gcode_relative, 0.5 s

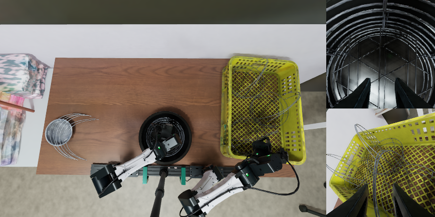R 176 -485 290, 60 -66 -46, -77 -31 -56, 33. L 212 -5 97, 44 -10 -89, -20 -98 1, 32. Camera 149 -1 1102, 22 1 -98, 2 -100 -1

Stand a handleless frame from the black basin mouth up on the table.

T1 G91 G1 X46.1 Y76.9 Z-12.7 A-1.4 B15.4 C26.6 S32.0
T2 G91 G1 X13.1 Y-2.2 Z-28.0 A0.1 B-0.2 C-0.5 S32.5
